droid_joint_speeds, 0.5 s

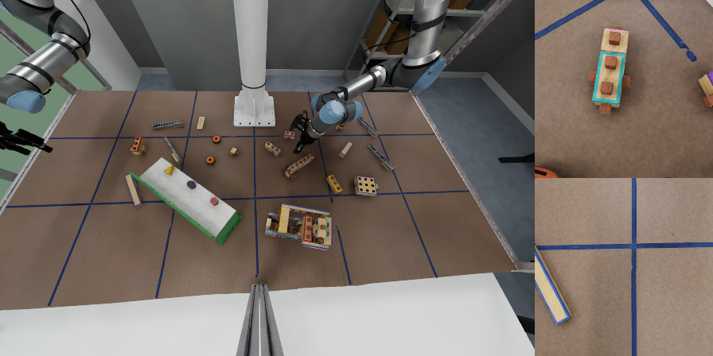R joints 96 -95 96 -95 141 -7, 453 -828 238, 3 12 -99, 1 -99 -12, 88. L joints -36 -108 -106 -104 -127 57, 363 221 95, -16 -20 -97, -82 58 2, 46. Camera 857 1 809, -41 7 -91, 6 100 5

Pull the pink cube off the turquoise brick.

[0.00, 0.00, 0.00, 0.00, 0.00, 0.00, 0.00, 0.06, -0.09, 0.07, 0.01, 0.04, 0.07, 0.47]
